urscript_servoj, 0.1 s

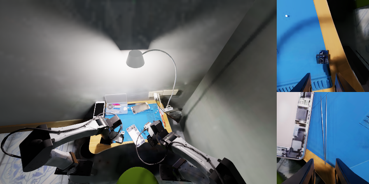R joints 38 66 28 -24 -4 -6, 193 -143 48, 32 34 -88, 72 -70 0, 26. L joints -49 88 52 -53 2 45, 158 121 49, -2 -3 -100, -100 6 2, 29. Camera -57 -52 844, 62 0 -78, 4 -100 3
servoj([0.6715, 1.1547, 0.4902, -0.4236, -0.0626, -0.1116]) # right
rq_move(187) # right
servoj([-0.8544, 1.5350, 0.8993, -0.9236, 0.0364, 0.7798]) # left
rq_move(179) # left

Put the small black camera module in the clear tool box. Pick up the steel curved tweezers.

servoj([0.6720, 1.2151, 0.4739, -0.3341, -0.0651, -0.1181]) # right
rq_move(189) # right
servoj([-0.8592, 1.5524, 0.8663, -0.8609, 0.0355, 0.7560]) # left
rq_move(182) # left
